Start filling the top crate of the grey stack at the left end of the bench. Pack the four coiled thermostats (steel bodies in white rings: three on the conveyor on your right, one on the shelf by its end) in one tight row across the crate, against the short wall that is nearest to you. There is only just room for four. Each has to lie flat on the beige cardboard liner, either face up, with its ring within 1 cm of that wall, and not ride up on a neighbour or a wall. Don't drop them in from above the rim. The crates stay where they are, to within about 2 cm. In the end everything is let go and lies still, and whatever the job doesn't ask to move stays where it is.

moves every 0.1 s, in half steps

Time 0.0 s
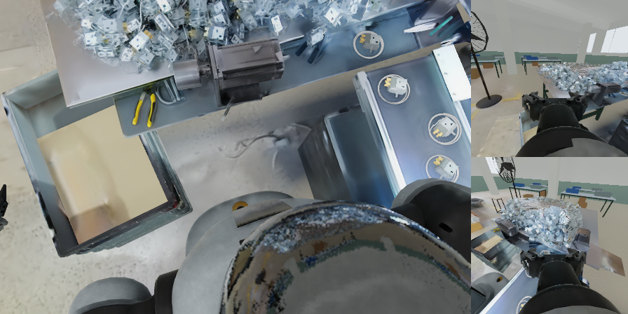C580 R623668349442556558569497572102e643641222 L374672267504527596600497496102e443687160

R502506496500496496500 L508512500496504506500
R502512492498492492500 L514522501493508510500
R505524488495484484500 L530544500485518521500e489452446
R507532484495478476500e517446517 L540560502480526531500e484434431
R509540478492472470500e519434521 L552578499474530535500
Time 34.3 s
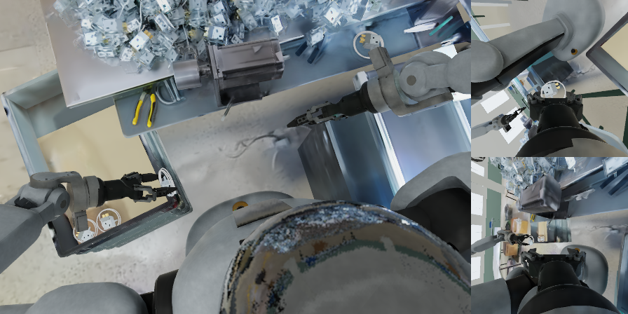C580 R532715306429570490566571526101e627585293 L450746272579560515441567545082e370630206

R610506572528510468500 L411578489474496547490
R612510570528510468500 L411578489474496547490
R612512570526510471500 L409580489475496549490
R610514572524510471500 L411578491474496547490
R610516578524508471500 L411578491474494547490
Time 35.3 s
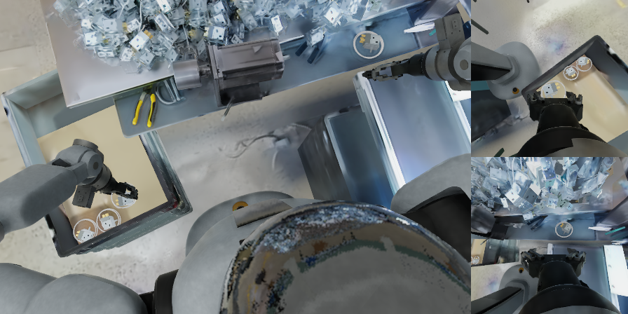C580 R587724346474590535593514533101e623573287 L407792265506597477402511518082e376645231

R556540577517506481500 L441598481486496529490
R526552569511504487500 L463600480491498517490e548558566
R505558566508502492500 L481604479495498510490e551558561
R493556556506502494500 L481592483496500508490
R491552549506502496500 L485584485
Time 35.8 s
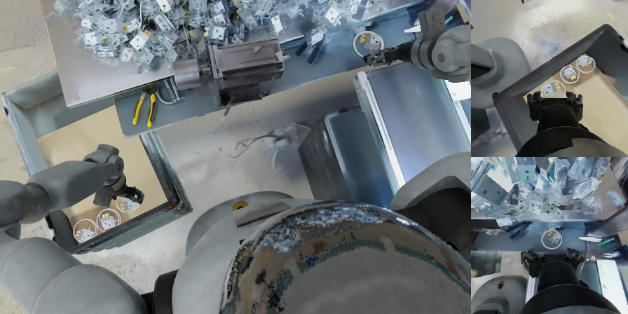C580 R592737363485589543595501530101e627588295 L404817262497596472401502517082e388660246

R492540532 L483560487
R495528522502502498500 L485540491
R499512514 L486520495e515506519
R498504504e506508498 L490508495e507496516
Re506506494 L486500499
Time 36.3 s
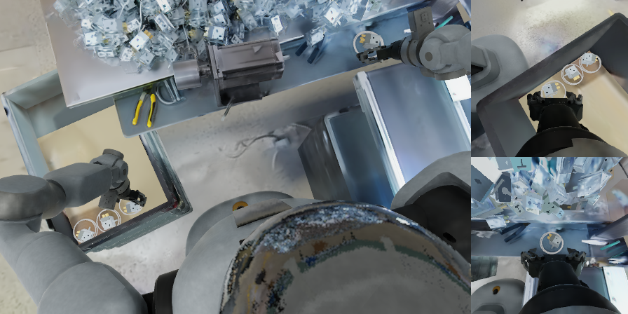C580 R591742367486588545595500530101e627594298 L403824261496596471401501516082e393666249

L488500501
L490500499
L490500499
L492500500
L494500500
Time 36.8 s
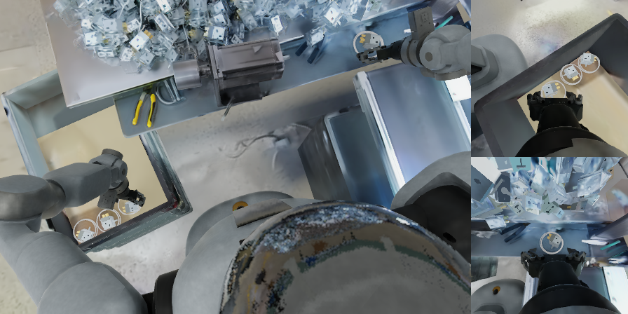C580 R591742367486588545596500530101e627594298 L402824261496596471401501516082e393666249

hold
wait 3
R497498510 L499510488
R493496518 L501518478
R491504524 L502524468
R489514525 L506524470
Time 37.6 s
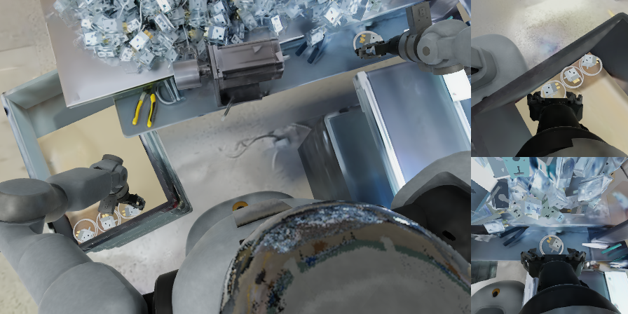C580 R590742370486588545596500529101e626595299 L402827258495596472401500516082e394667248

R493522520 L503520480e513508511
R495526516 L501516486e513504517
R497524512 L500510498
R495520510 L498506502
R496510506500498500466 L504504500500498498514
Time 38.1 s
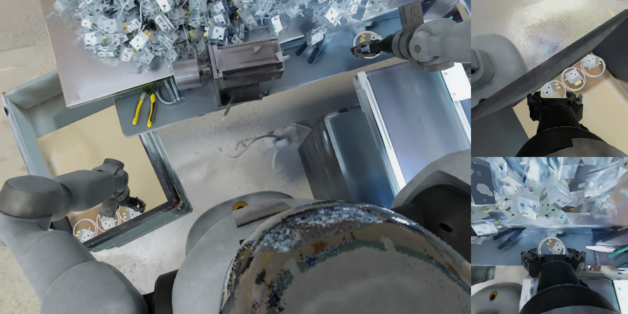C580 R589747374486588545596500530097e623600305 L401830255495596472401500517083e396669250

R498502502500498500466 L506504496500500498510
R498500500500500500475 L504502496500500500507
R498500500500500500482 L504502496
R498500500500500500482 L506502496
R498500500500500500482 L508502496
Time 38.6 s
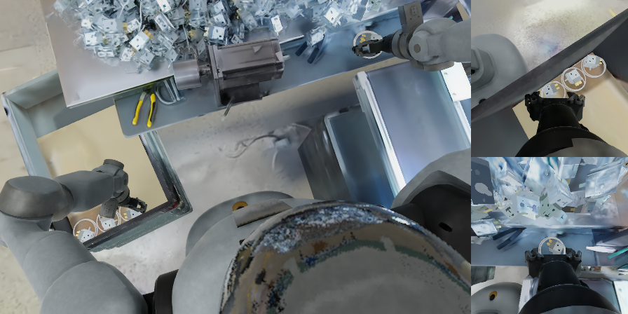C580 R589748374486588545595500530086e623599304 L401830255495596472401500517091e396669250

L504500500
R503488488 L504482506
R507476478 L505464510
R510452469 L501440520
R510432465e542458430 L503424524e461432514
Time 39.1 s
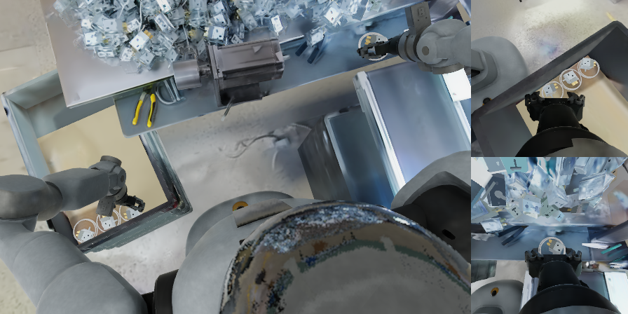C580 R591743370487589544595499530086e625596300 L401824256495596471401500517091e392664250

R498404456500500504490e541440412 L500398530502500498506e452410511
R485386447498500508490 L494378530500502498506
R450406427491498519490 L514368529507500488509
R427436406485496525490 L544366532517502475506
R412462390482496529490 L569372524522502465500
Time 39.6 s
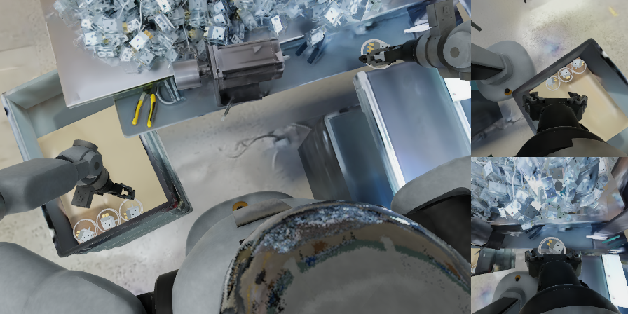C580 R581720351473589537594515531086e629577282 L404790266506598480402510517101e377636241

R408470391482496531490 L589378525528502456500e455412404
R404474393480494533490 L601386523532504452500e467430398
R402476397480494533490 L601392521532504452500
R397480403480496533490 L601398519532502452500
R391482406480496535490 L599398523534502452500
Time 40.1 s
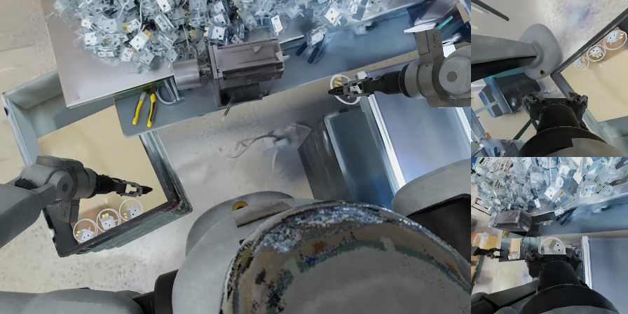C580 R558714327449583522585544529086e630574277 L426764272543590504413541526101e370622217

R383482410478496537490 L597400521534502452500
R379484414478496535490 L595402521532502454500
R374486423478494537490 L593402521532502454500
R370488427476494539490 L595400521534502452500e503512478
R366490437478496539490 L593402519532500452500e502518496
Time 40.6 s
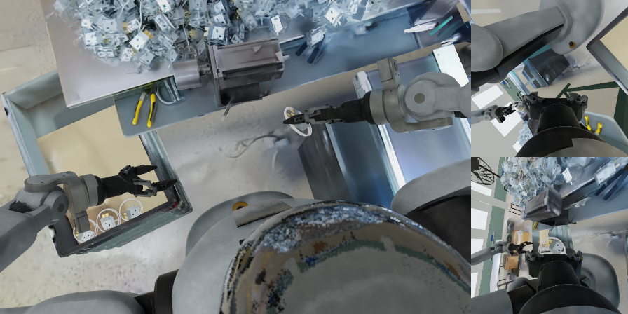C580 R523711304422563502562576520086e640601275 L455734278580553528441566546101e370623205

R367490443478496537490 L591404519532500454500
R371486451480498539490 L589408519532502456500
R374480463482502539490 L587412517530504456500
R394484468484500531490 L569430514522502465500
R414488470487498527490 L551448511519500473500e505538528
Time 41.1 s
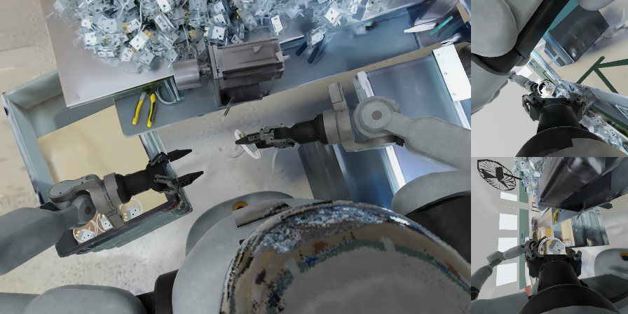C580 R494709291408537490537593507086e641654255 L476711283593511535468569564101e370629215

R443494481491498517490e473550515 L534462508513500481500e505532514
R461496486493498510490e486518531 L526474509509500487500
R484498495 L512486507506500494500
R494500498
L496502502
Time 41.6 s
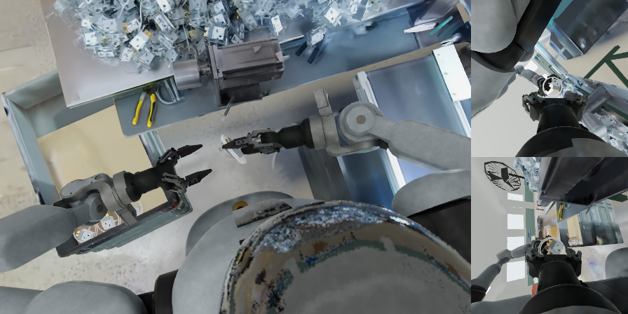C580 R488709288406531488531595503086e637661258 L481707284594501535474568568101e371634218

R496498500 L496502502
R496496500 L496502502
R498496500
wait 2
L512500503
L526502507
L549500509
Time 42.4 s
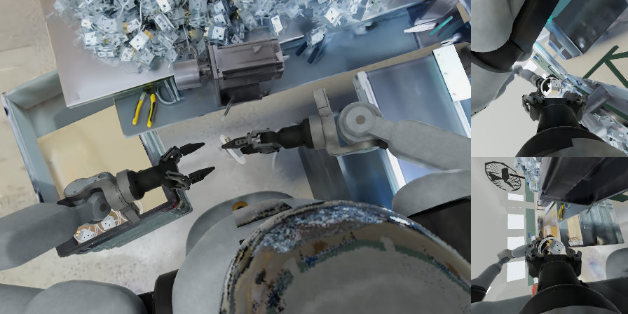C580 R487708288406531488530595503086e637661258 L484708286593502536472568568101e371635220

Re505478528 L563502511
Re508474534 L561498509e509534516
R504506498 L551496509e508534506
L537496510
L530496506
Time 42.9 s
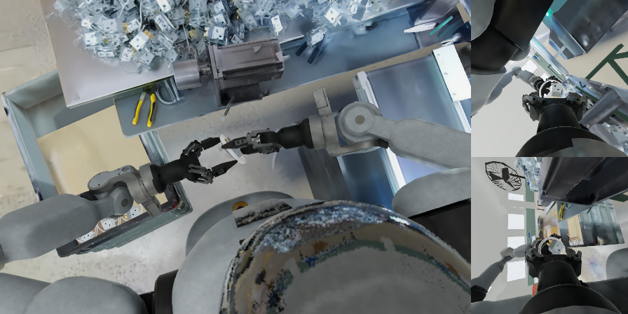C580 R487708288405530488530595503086e638659261 L495708289593501536473568568101e373641224

Re503482522 L518498501500502500466
Re503482522 L508496498500502500466
L504498498500500500475
L502498500502500500482
L502498500502500500482
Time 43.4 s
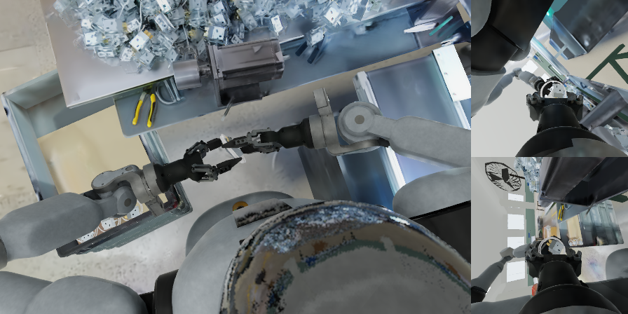C580 R487709289406531488530595504086e638657263 L497708289593501535473568568086e374642225

L500498500500500500482
R498498498500500502516
R498498498500500500516
R500500500500500500513
R500502504500502500505
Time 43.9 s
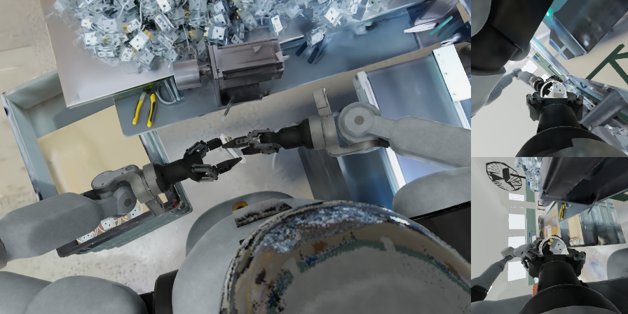C580 R487708288405530488529596503101e639656264 L497708289593501536473568568086e374642225

R502504504
R502504502
hold
R520496503 L487504489
R538490506 L473510479
R573478510 L444534467490496503490e491492444
